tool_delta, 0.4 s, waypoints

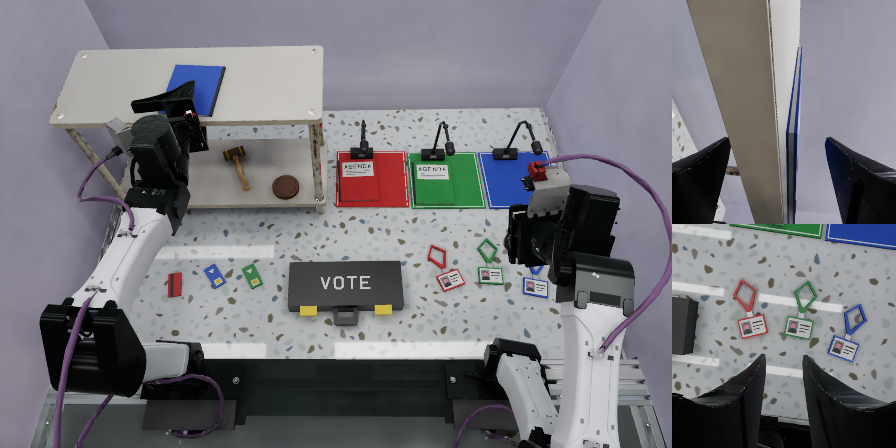R 307 720 374, -10 67 74, 99 -1 13, 29. L -284 624 623, -17 10 98, 1 -99 10, 80. Camera 964, -2 87 50, 100 2 0

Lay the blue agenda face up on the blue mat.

R500500500500500500501 L504479500500501497501
